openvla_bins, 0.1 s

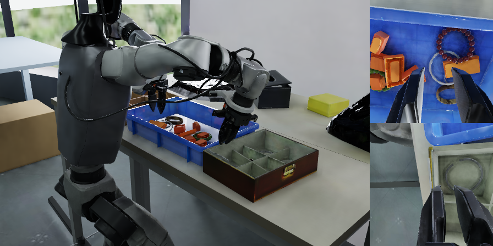R 95 42 852, -30 83 48, 80 -6 59, 12. L -88 -41 1071, -1 93 37, -75 -25 61, 27. Camera 454, 0 -93 -37

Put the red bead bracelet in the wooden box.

128 128 128 128 128 128 35 127 131 130 128 128 128 82
